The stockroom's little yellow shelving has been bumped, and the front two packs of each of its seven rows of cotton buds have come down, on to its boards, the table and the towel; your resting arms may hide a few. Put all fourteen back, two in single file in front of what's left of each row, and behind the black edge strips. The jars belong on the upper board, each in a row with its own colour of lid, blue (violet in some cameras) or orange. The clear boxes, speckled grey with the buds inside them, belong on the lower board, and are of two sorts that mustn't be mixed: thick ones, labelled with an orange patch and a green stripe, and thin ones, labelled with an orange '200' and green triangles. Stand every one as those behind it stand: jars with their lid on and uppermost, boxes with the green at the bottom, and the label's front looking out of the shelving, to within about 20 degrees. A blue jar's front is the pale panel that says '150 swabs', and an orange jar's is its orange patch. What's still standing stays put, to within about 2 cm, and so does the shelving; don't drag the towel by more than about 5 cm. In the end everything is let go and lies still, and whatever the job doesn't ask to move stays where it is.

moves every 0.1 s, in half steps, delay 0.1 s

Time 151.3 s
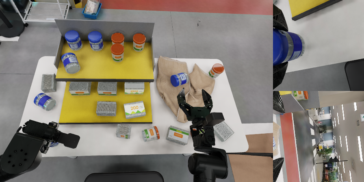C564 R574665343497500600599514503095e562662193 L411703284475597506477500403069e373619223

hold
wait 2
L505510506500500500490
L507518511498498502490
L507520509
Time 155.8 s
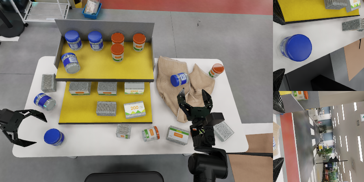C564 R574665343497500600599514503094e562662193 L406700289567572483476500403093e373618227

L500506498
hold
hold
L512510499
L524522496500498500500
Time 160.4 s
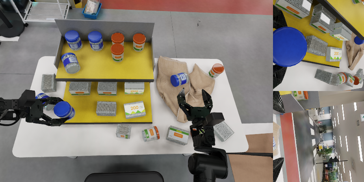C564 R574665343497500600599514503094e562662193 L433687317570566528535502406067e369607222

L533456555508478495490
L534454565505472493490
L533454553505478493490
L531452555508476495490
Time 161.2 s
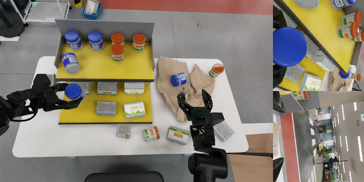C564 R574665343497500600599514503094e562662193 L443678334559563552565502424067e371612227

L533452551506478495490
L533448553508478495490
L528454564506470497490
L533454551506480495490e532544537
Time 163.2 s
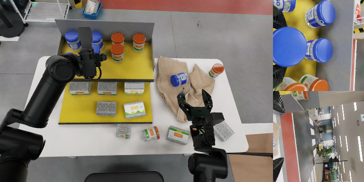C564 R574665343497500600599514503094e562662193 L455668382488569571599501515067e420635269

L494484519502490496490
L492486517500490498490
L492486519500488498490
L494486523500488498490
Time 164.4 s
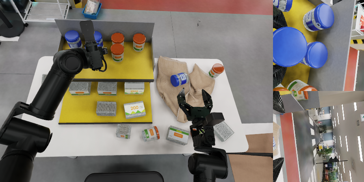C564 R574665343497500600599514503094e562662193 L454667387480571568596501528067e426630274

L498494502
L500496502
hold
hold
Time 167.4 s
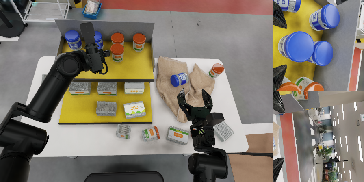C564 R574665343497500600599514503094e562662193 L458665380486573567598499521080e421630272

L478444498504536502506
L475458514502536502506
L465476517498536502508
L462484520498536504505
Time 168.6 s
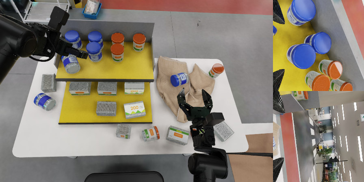C564 R574665343497500600599514503094e562662193 L441659380535580549581501442094e399602273

L448512483491534513500
L454508480491534511500
L452508478491534511500
L454506478493530511500
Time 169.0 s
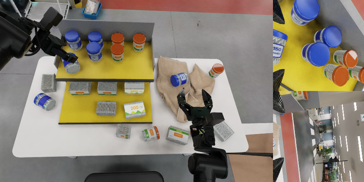C564 R574665343497500600599514503094e562662193 L434661376540584536566501424094e398597272

L467504487495518509500
L475502490497514506500
L481502490497516506500
L481502490497514506500
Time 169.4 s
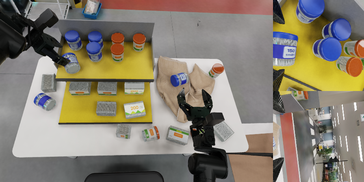C564 R574665343497500600599514503094e562662193 L427662372540588525552501414094e398595273

L483500492496512504500
L490498497498506502500
L490500497500506502500
L489500493498510504500
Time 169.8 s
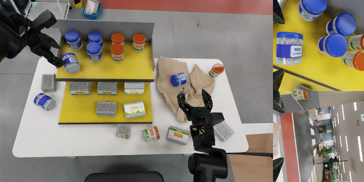C564 R574665343497500600599514503094e562662193 L425663370540589521546500411094e399594273

L485500491496510504500
L487498495498508504500
L494498499
L496498502
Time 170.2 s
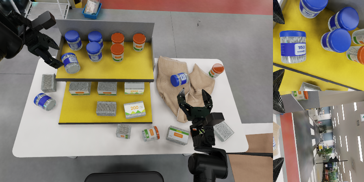C564 R574665343497500600599514503094e562662193 L423663369539591517541499409094e399594273

L498498502
hold
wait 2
L506512503502496498500
L513528505504492496500
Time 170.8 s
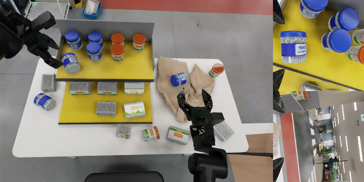C564 R574665343497500600599514503094e562662193 L423663369539590518542500409094e399595273

L518542502501494494500
L520542502
L514526503500498498500
L513522505
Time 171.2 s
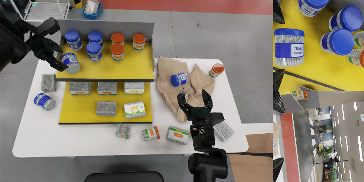C564 R574665343497500600599514503094e562662193 L426670370540590520544500410094e399597273

L511522507
L513524505
L510518503
L508514503
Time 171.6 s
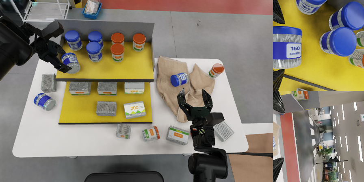C564 R574665343497500600599514503094e562662193 L428674371540589520545500410094e401599274

L508514503
L506512503
L506512503
L506510503
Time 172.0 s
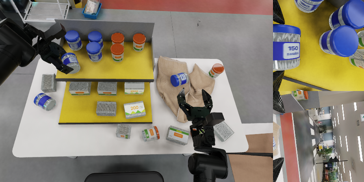C564 R574665343497500600599514503094e562662193 L429676371540589520545500410094e403600275

L506508501500500498460
L504504502500500498460
L502502502500498498460
L502502500500500500460
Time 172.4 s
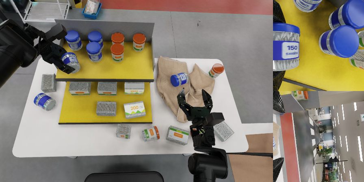C564 R574665343497500600599514503094e562662193 L430678372540589520545500411084e403601275

L502502500500500500460
L502502500500500500460
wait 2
L502482500
L502462500
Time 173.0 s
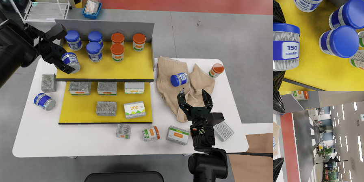C564 R574665343497500600599514503094e562662193 L430677372540589520545500411084e403601275

L501444494505496493490
L499440488511492489490
L499460472519488484490
L507478463524486482490
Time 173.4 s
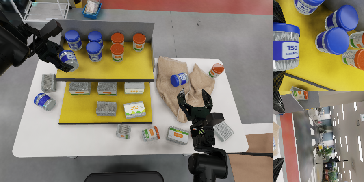C564 R574665343497500600599514503094e562662193 L430669370544586527549502413084e395599269

L505498445522484480490
L509504441522482480490
L508506439524480480490
L510508435522480480490
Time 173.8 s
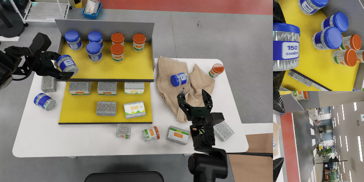C564 R574665343497500600599514503094e562662193 L432667360550570551563510423084e378602248

L510516431520480482490
L511518429520478482490
L511534427516476482490
L509548427514476483490
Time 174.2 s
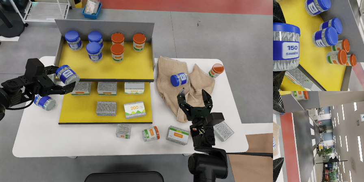C564 R574665343497500600599514503094e562662193 L433669350549555568575513435084e371603232

L507540449507488489490
L504548455505486491490
L501546466513478487490
L508556457505486487490
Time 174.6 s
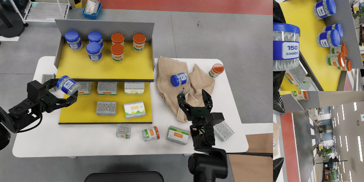C564 R574665343497500600599514503094e562662193 L434675341543543579585512448084e369604225

L504562457503484490490
L499554468509478489490
L504562461505484489490
L503554468505486491490
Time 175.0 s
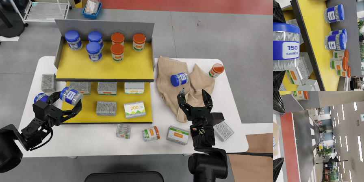C564 R574665343497500600599514503094e562662193 L436687333535535587592506461084e371612225

L498542476505486493490
L504540474503488494490
L500532480503490494490e513536493
L501520488502496496490e507524491
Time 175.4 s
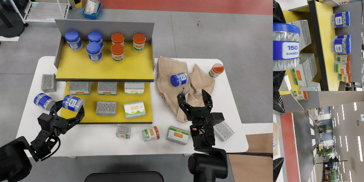C564 R574665343497500600599514503094e562662193 L436694329528529591595503470084e373619225

L495514494502494498490
L498508496504494498490
L501512494502496498490
L499514492502496498490
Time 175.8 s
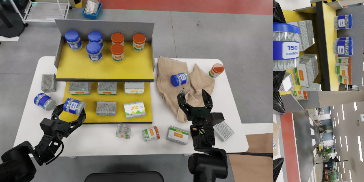C564 R574665343497500600599514503094e562662193 L436696328526528593596501473084e375623224

L499512492504496498490
L499514492502496498490
L497510494
L500504498
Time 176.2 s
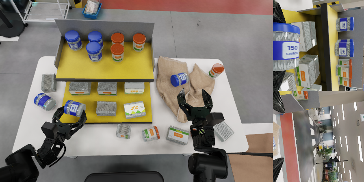C564 R574665343497500600599514503094e562662193 L436699326523526594597500476084e376626224

hold
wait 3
L499512506504498502490
L499524508504496502490
L499528506502496502490
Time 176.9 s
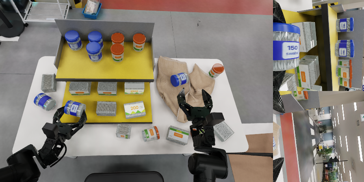C564 R574665343497500600599514503094e562662193 L436701327522525594597501477084e378628225

L499522506
L499518506
L501514506
L499512506
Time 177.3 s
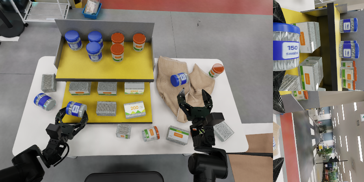C564 R574665343497500600599514503094e562662193 L436705328521524595598502478084e380632226

L499512506
L499514508
L499508506
L498502504500500500514
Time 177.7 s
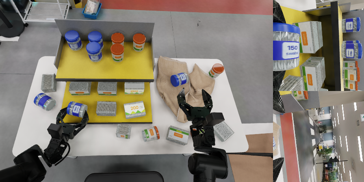C564 R574665343497500600599514503094e562662193 L436708329521524595598502478084e381633226

L498500504500500500511
L498500504500500500510
L498500502500500500506
hold
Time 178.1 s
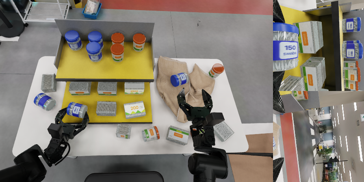C564 R574665343497500600599514503094e562662193 L436708329521524595598502478094e382634226

hold
hold
L494494480
L490490461
L488488437
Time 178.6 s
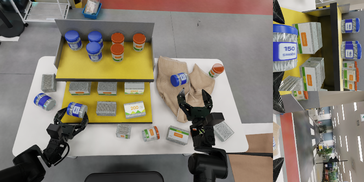C564 R574665343497500600599514503094e562662193 L434706327521524595598502478095e381632225

L489488427498504500500
L491494443
L486494459494516505500
L487488463495532509500
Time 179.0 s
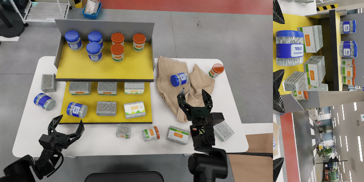C564 R574665343497500600599514503094e562662193 L432704316524525594597502474095e376627221

L476488480495536513500
L482490498493536513500
L481490512495534514500
L482488518497534514500
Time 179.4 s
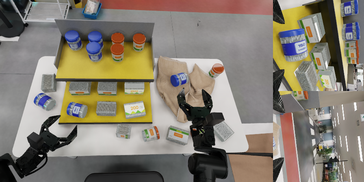C564 R574665343497500600599514503094e562662193 L430702312548533581584508447095e371616219

L484490520497536512500
L482490522497534512500
L482492524497534514500
L486490525497536514500
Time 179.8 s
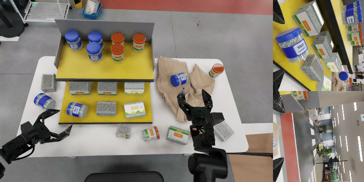C564 R574665343497500600599514503094e562662193 L428702314565541564566512426095e371613222

L488490527497536512500
L492492527497534512500
L492494525497534512500
L492492525497536512500
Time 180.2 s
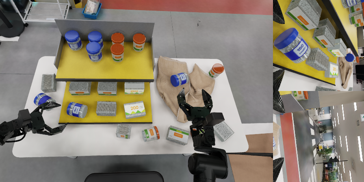C564 R574665343497500600599514503094e562662193 L427701317576549543542513410095e372614228

L492492527497536512500
L494492527499534512500
L496494524499534512500
L496494522497534514500
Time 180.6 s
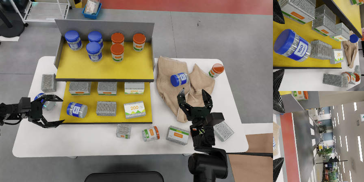C564 R574665343497500600599514503094e562662193 L426701319580557520516512402095e377619238

L498492522497534514500
L502492522497536512500e548528564
L504494520497532512500e552526563
L508492521497528510500
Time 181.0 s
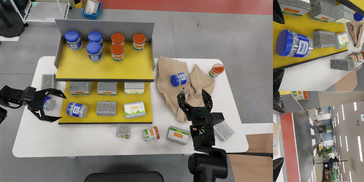C564 R574665343497500600599514503094e562662193 L426700321577564499491509401095e384622248

L503494514497524510500
L507494513499520508500
L501498506499510506500
L500500504
